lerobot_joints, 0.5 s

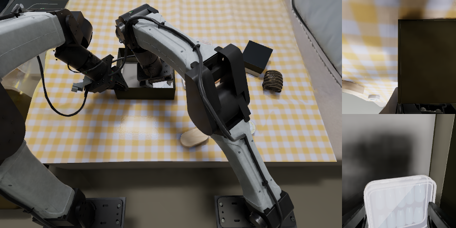R joints 37 145 133 -83 11 35, 394 29 38, 5 -19 -98, 5 -98 20, 59. L joints -1 111 82 -64 32 -92, 347 138 84, -4 -53 -84, 100 2 -6, 2. Camera 48 0 551, 41 -1 -91, -2 -100 0
{"right_j1.pos": 37.1, "right_j2.pos": 144.6, "right_j3.pos": 133.1, "right_j4.pos": -82.6, "right_j5.pos": 10.7, "right_j6.pos": 34.5, "right_grip.pos": 61, "left_j1.pos": -0.5, "left_j2.pos": 110.6, "left_j3.pos": 82.5, "left_j4.pos": -64.4, "left_j5.pos": 32.2, "left_j6.pos": -91.8, "left_grip.pos": 2}

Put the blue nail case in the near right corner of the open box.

{"right_j1.pos": 36.8, "right_j2.pos": 142.8, "right_j3.pos": 132.2, "right_j4.pos": -81.8, "right_j5.pos": 10.7, "right_j6.pos": 34.1, "right_grip.pos": 60, "left_j1.pos": -0.5, "left_j2.pos": 110.6, "left_j3.pos": 82.5, "left_j4.pos": -64.4, "left_j5.pos": 32.2, "left_j6.pos": -91.8, "left_grip.pos": 0}
